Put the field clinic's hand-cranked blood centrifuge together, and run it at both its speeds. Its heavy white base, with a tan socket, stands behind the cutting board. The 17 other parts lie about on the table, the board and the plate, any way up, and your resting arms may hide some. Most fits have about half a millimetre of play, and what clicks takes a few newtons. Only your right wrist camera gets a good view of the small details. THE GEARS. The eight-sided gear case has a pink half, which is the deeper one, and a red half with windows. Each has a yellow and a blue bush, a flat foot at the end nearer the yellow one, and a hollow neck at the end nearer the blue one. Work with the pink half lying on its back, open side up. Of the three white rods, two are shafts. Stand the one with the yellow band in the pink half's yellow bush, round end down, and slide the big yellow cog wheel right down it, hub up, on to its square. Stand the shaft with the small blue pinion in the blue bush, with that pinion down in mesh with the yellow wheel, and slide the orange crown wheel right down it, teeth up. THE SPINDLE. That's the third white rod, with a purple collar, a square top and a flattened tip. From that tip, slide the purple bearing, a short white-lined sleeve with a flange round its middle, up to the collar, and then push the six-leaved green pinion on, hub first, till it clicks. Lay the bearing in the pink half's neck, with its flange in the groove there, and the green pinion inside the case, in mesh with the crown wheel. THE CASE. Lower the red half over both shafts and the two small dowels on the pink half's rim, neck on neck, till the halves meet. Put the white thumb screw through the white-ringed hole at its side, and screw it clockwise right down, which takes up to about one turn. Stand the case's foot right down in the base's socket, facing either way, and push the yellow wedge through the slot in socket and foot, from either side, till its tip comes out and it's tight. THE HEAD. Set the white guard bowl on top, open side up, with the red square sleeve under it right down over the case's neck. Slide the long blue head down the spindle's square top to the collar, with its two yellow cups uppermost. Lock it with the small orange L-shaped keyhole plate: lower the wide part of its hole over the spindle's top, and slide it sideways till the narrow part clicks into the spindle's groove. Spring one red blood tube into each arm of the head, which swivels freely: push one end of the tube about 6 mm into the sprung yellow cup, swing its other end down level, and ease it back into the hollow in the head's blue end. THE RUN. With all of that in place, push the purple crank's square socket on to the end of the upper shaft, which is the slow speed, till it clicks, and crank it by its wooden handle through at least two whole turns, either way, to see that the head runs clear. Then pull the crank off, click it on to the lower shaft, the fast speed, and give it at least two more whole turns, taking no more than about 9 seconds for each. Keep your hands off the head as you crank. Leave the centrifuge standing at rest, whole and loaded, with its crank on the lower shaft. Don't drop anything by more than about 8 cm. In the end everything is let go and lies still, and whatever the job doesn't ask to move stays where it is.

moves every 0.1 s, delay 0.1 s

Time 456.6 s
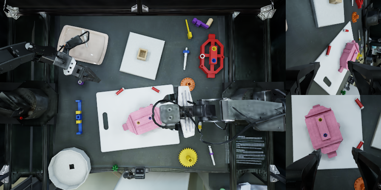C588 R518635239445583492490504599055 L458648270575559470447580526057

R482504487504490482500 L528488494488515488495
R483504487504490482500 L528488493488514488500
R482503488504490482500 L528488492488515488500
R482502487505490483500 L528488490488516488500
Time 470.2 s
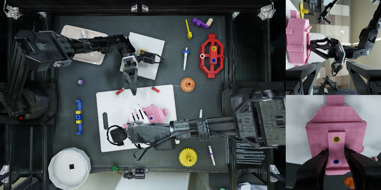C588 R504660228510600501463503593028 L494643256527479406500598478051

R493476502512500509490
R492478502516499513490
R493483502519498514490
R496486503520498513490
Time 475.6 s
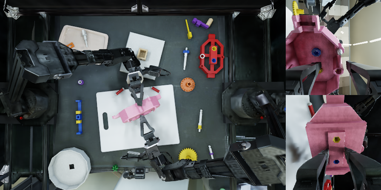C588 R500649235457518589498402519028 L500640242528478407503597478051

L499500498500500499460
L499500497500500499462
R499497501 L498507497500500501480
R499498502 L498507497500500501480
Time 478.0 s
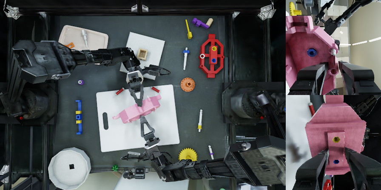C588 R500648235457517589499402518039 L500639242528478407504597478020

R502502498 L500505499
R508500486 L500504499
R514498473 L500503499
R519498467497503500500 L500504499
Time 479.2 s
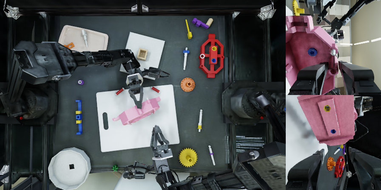C588 R514648225478532592514408536043 L499641241527479406503598479020

R524508503481518505494 L501499503
R525508502481518505500 L501499503
R526510501482518504500 L501498503
R526511501482517503500 L501497504
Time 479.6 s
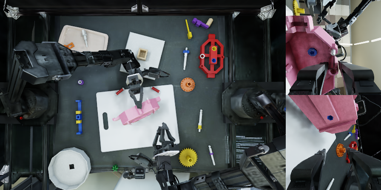C588 R521648226493548587530418548038 L499641241528479406503598479020

R526511501482517503500 L501495504
R527511501482517503500 L501495504
R527510501482518504500 L501493504
R527511500481518504495 L502493504498499499490
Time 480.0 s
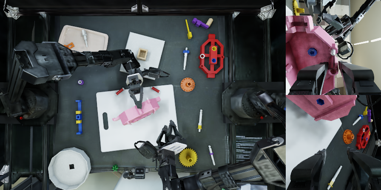C588 R528650228506563577545429554038 L499641241528479406503598479020

R527511499481518504495 L502492505
R526511499482518504500 L502492505
R526510499482517504500 L502491504500499500490
R526510498482517503500 L503490503506499503490
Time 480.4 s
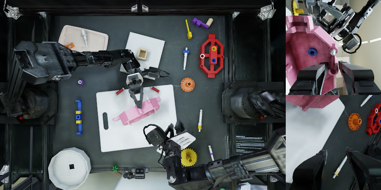C588 R535651229515577562561443555034 L500640241528478407503597478020

R526511498482518504500 L504488501512498506490
R527511497482518504495 L504488499517498508490
R526511497481518504495 L504489498519497510490
R526511496481518504500 L504491495520497511490
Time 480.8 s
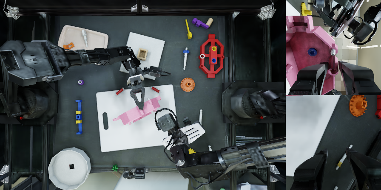C588 R543653231520589541577460550030 L501639240531497405492600495020

R525511496482518504500 L505493493520497511490
R525510495482518504500 L506496489520498511490
R525510495482519504500 L506497487520498511490
R524511495482519504500 L507498486520498510490
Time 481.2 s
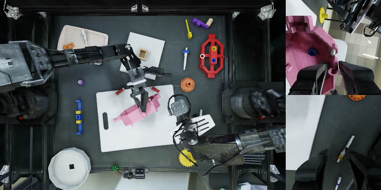C588 R549654232520595523587472541030 L502640238532522408477596515020

R524511495482519504500 L509497486520498509490
R523510494481519504500 L511497486520499509490
R523509494481518504500 L511498487521499509490
R522510494482518504500 L512499487521498509490
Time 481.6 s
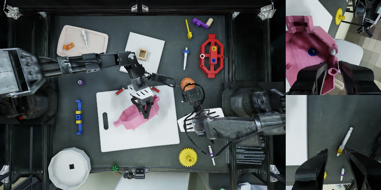C588 R557655233516599501595484526030 L504643233527547416462585536020

R522510495482519504500 L512500487521498508490
R521509495482519505500 L512501487521498508490
R520509495482519504500 L512501487521498508490
R519509494482519504500 L512503488520498508490
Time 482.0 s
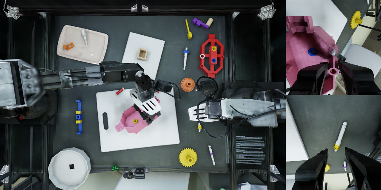C588 R565657234506597479600495507030 L506646228518572433447564556020

R518510494482519504500 L513506488520498509490
R513512493485516503500 L511511489520499510490
R509515492489512502500 L511511490521499510490
R504516490492508501500 L510511491521498510490
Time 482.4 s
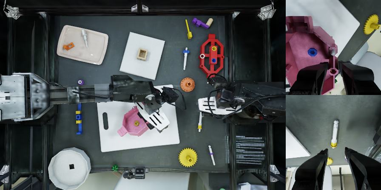C588 R570659234498594465600500493030 L509650225508586450440545566020

R501516490495505500500 L509510492521498510490
R501512491496504499500 L508510493520498510490
R501509493497503498500 L508509496520498510490
R501507493497502498500 L507504498513499506490
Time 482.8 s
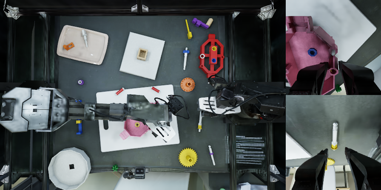C588 R570662233495593463599501489030 L510655222494596472434518573020

R501506493497502498500 L505503499509499503490
R501506493497502498500 L506503501507498501490
R501505493497502499500 L505504502507497501490
R501505493497502499500 L505503500506498500490
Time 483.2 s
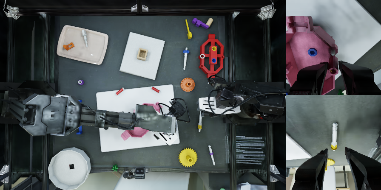C588 R570662233495593463599501489030 L510659222487598483433504574020

R501505493497502499500 L505502498504499499490
R501505493497502498500 L505502498
R501505493497502498500 L505503499
R501504495497502499500 L505500500501498498490
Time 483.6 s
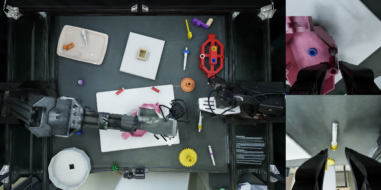C588 R570662233495592462599500489030 L510661221486598485433501575020

R501504495498502499500 L504498500501498498490
R501504496 L504497500
R501504496 L503497500
R501504496 L503497500
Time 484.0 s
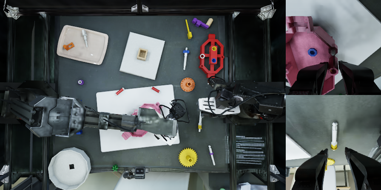C588 R570662233495592462599501489030 L511661221486598485433502574020

R501503496498501499500 L503497500
R501503496498501499500 L503497500
R502504496 L503497500
R502504496 L503497500
R501503496498502499500 L503497500
R500503496498502499500 L502497499
R500503496498502499500 L502497500
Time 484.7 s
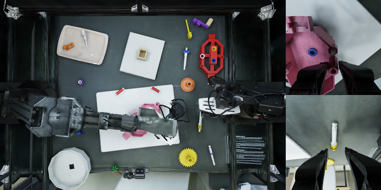C588 R570662233495592462599501489030 L511661221487598486432501574020

R500503497 L502497499
R500503497 L502497499
R500503497 L502497499
R500506495 L502499499
R500509494 L502502500
R500517493 L502507500
R498521492499502499500 L501511500
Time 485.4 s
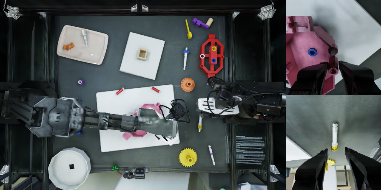C588 R570665232495592461599501488030 L512662221488598486432503573020

R499517493 L499512500
R500515493 L497513501
R501514494 L497513501
R500514494 L497512501
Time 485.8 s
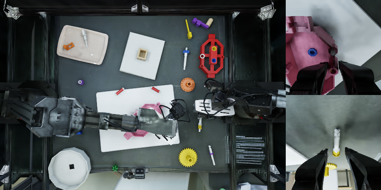C588 R569669230494592461599501487030 L512664221489598486432503573020

R501510495 L497510501
R501509495 L497509501
R502510496 L497511502
R502510496 L497512501
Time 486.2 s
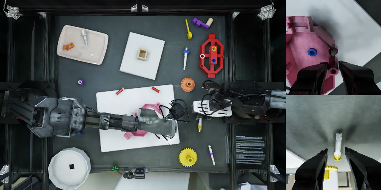C588 R568672229494592461599501487030 L512665221489598486432503573020

R502510495 L497513501
R503510495 L497515502
R503507496 L498513502
R503505497 L497513502
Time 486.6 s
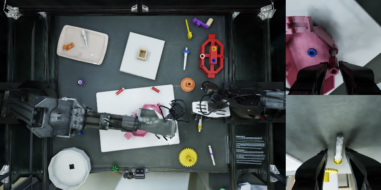C588 R568674228494592461599501487030 L513666221490598486432503573020

R503504498 L497512502
R503504499 L497512502
R503504499 L497512502
R503504499 L497512502
R504504499 L497511502
R503504499 L497511502
R503504499 L497511501
R503504499 L497511502
R503504499 L497511501
R503504499 L497511502
R503504499 L497511502
R503504499 L497511502
R503504499 L497511502
R503504499 L497511502
R503504499 L497510502
R503503499 L498509502500500501514
R503503499 L498508501500500501508
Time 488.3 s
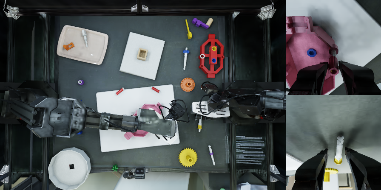C588 R568674228494592461599501487030 L513666221490598486432503573021

R504503499499501499471 L498506500500500501516
R504504499499501499471 L499500501500500501508
R504504499500501499484 L499493501500500501505
R503503499500502499492 L500485500
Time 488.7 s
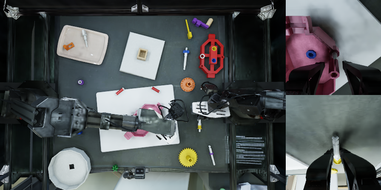C588 R568674228494592460599501488009 L512668221488598486432502573036

R503503499500502498492 L501477500
R503503500500502498492 L502475500
R504504499 L502476500
R504504499 L502476500500500498500
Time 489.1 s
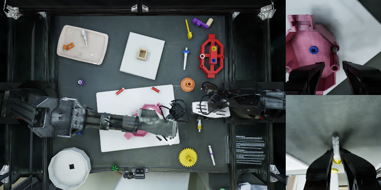C588 R568674228494592460599501487009 L512663221487598486432501573036

R503503499 L502480500
R503503499 L502481499
R503503499 L503479499499499497500
R504504499 L502479499499500497500
